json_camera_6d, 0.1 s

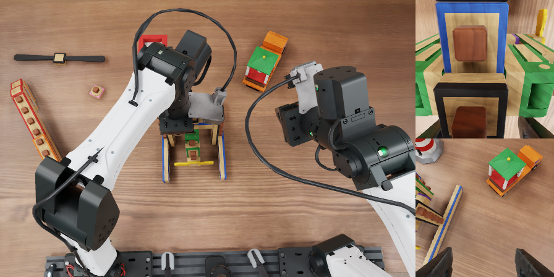R 161 -58 674, -24 -32 92, 93 -33 12, 48. L -65 -37 776, -1 30 95, 6 95 -30, 49. Camera 885, 1 -31 -95
{"right": {"position": [0.161, -0.058, 0.674], "rotation": [-0.266, -0.886, -0.381, 0.935, -0.333, 0.123], "gripper": 0.048}, "left": {"position": [-0.065, -0.037, 0.776], "rotation": [0.998, -0.050, 0.028, 0.056, 0.952, -0.302], "gripper": 0.049}}

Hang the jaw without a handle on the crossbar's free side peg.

{"right": {"position": [0.161, -0.058, 0.674], "rotation": [-0.266, -0.885, -0.381, 0.935, -0.333, 0.123], "gripper": 0.049}, "left": {"position": [-0.062, -0.035, 0.775], "rotation": [0.999, -0.045, 0.024, 0.051, 0.947, -0.316], "gripper": 0.049}}
